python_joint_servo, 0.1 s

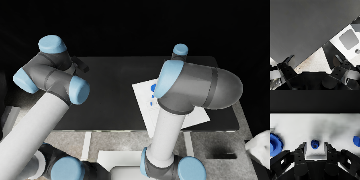R joints -195 -67 110 -133 -90 -31, 566 -266 43, 0 0 -100, 28 -96 0, 40. L joints -204 -116 117 -89 -90 17, 326 253 288, -4 2 -100, -66 -75 1, 85. Camera -81 -32 942, 54 1 -84, 0 -100 -1
right.servo_j([-3.408, -1.175, 1.928, -2.325, -1.574, -0.548])
right.gripper.move(0.040)
left.servo_j([-3.560, -2.018, 2.043, -1.550, -1.570, 0.304])
left.gripper.move(0.085)

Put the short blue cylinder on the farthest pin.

right.servo_j([-3.408, -1.174, 1.934, -2.329, -1.574, -0.548])
